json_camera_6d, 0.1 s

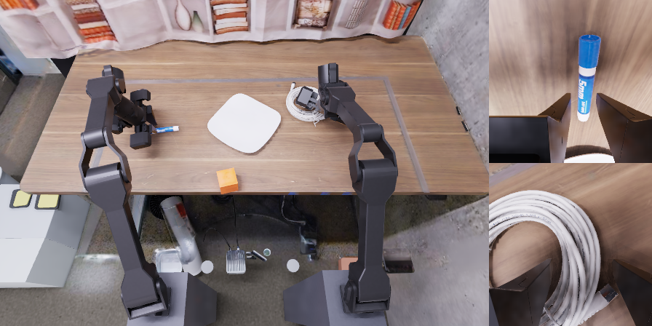R 275 -193 956, 17 -9 98, 90 42 -12, 54. L -297 -118 894, 28 25 93, -12 -95 29, 23. Camera 775, 0 -48 -88
{"right": {"position": [0.275, -0.193, 0.956], "rotation": [0.406, -0.901, -0.154, 0.898, 0.424, -0.118], "gripper": 0.054}, "left": {"position": [-0.297, -0.118, 0.894], "rotation": [-0.954, 0.189, 0.234, -0.118, -0.950, 0.288], "gripper": 0.023}}

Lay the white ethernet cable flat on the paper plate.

{"right": {"position": [0.275, -0.192, 0.961], "rotation": [0.403, -0.902, -0.152, 0.899, 0.422, -0.120], "gripper": 0.054}, "left": {"position": [-0.298, -0.118, 0.894], "rotation": [-0.954, 0.188, 0.235, -0.116, -0.950, 0.289], "gripper": 0.023}}
